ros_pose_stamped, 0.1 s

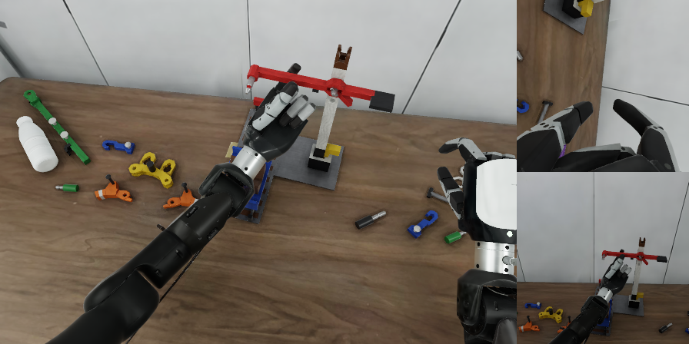R 522 -302 194, 74 21 -64, 63 10 77, 21, tips -8 134 177, -5 176 172, -12 129 110, -34 125 105, -51 127 109. L 601 -50 268, 5 -22 97, 99 -11 -8, 26, tips 53 132 170, 48 180 163, 41 132 105, 62 128 97, 78 128 96. Camera 170 -50 759, 46 6 -88, 12 -99 -1
right_pose: {position: {x: 0.5220, y: -0.3018, z: 0.1941}, orientation: {x: 0.571, y: 0.701, z: 0.350, w: 0.244}}
right_gripper: {position: 0.0210}
right_thumb: {thumb_x: -0.0080, thumb_y: 0.1345, thumb_z: 0.1772}
right_index: {index_x: -0.0053, index_y: 0.1764, index_z: 0.1717}
right_middle: {middle_x: -0.0122, middle_y: 0.1290, middle_z: 0.1103}
right_ring: {ring_x: -0.0341, ring_y: 0.1251, ring_z: 0.1050}
right_little: {little_x: -0.0508, little_y: 0.1269, little_z: 0.1089}
left_pose: {position: {x: 0.6014, y: -0.0502, z: 0.2679}, orientation: {x: 0.055, y: 0.101, z: -0.742, w: 0.660}}
left_gripper: {position: 0.0260}
left_thumb: {thumb_x: 0.0527, thumb_y: 0.1325, thumb_z: 0.1696}
left_index: {index_x: 0.0483, index_y: 0.1801, index_z: 0.1631}
left_middle: {middle_x: 0.0407, middle_y: 0.1318, middle_z: 0.1053}
left_ring: {ring_x: 0.0622, ring_y: 0.1283, ring_z: 0.0971}
left_little: {little_x: 0.0778, little_y: 0.1279, little_z: 0.0958}

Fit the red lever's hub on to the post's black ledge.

right_pose: {position: {x: 0.5003, y: -0.2891, z: 0.2164}, orientation: {x: 0.561, y: 0.725, z: 0.293, w: 0.272}}
right_gripper: {position: 0.0334}
right_thumb: {thumb_x: -0.0088, thumb_y: 0.1309, thumb_z: 0.1782}
right_index: {index_x: -0.0059, index_y: 0.1796, index_z: 0.1725}
left_pose: {position: {x: 0.6002, y: -0.0516, z: 0.2679}, orientation: {x: 0.058, y: 0.104, z: -0.745, w: 0.657}}
left_gripper: {position: 0.0342}
